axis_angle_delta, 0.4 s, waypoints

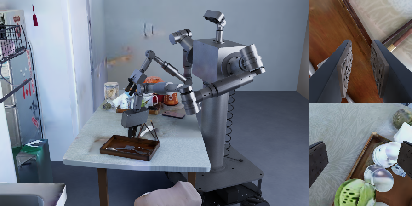R 372 -440 154, 56 0 -83, 1 -100 0, 78. L 491 23 54, 12 -21 -97, -94 -35 -4, 19. Camera 936 1614 847, -32 -88 -34, -94 34 0

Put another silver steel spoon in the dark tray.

right rotation: 0.43 -0.80 0.42 0.1
left position: -1.7 -17.0 0.0; rotation: 0.04 -0.15 -0.99 26.3; gripper: 1.9
